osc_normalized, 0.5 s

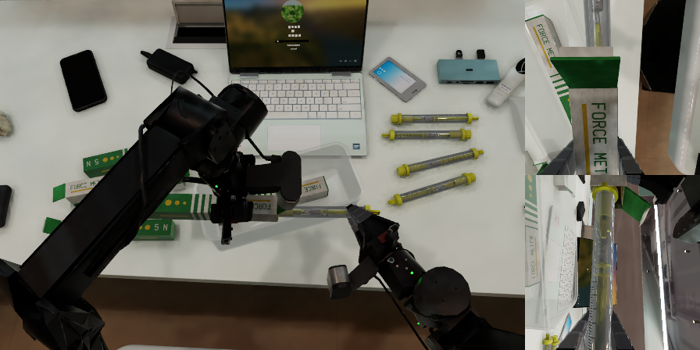R 282 -76 163, 80 59 -1, 1 0 100, 17. L 285 96 179, -1 -16 -99, -100 -1 1, 32. Camera 3 4 850, 45 9 -89, 5 -100 -7

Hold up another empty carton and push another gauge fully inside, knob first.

[-0.002, 0.413, 0.000, 0.000, 0.000, 0.000, 0.91, 0.003, 0.001, 0.000, 0.002, -0.004, -0.003, 0.38]
